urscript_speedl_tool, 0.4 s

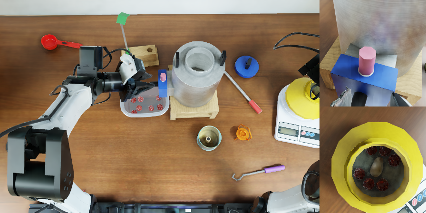R 465 707 327, 32 91 25, 60 1 -80, 94. L -42 727 348, 88 42 23, 29 -10 -95, 33. Camera 898, -1 94 35, 100 1 0

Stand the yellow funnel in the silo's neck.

speedl(in_tool([-0.002, 0.001, 0.004, 0.00, 0.00, 0.00]), a=5) # right
rq_move(1) # right
speedl(in_tool([-0.002, -0.001, 0.001, -0.01, 0.00, -0.01]), a=5) # left
rq_move(164) # left
